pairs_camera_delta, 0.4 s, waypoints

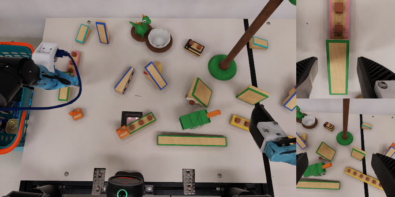R 260 25 382, -2 -55 84, 100 -4 0, 94. L -279 -52 687, 3 2 100, 100 9 -3, 58. Camera 690, 0 -28 -96

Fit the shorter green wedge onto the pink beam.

L: position x=+1 y=+2 z=+15 rotation rx=-0.4 ry=-0.2 rz=-0.1 grip=-1
